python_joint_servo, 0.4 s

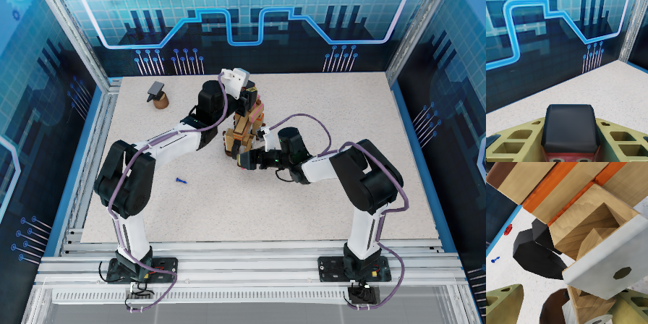R joints 29 108 45 34 -35 25, 343 4 76, 33 86 -39, 58 -51 -64, 64. L joints -32 109 76 22 5 -1, 487 -10 239, 79 -59 -20, -59 -81 4, 32. Camera -165 -2 933, 49 1 -87, -1 -100 -2
right.servo_j([0.509, 1.894, 0.792, 0.598, -0.615, 0.433])
right.gripper.move(0.064)
left.servo_j([-0.559, 1.894, 1.319, 0.386, 0.090, -0.015])
left.gripper.move(0.032)

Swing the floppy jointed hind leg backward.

right.servo_j([0.517, 1.781, 0.828, 0.411, -0.634, 0.783])
left.gripper.move(0.017)
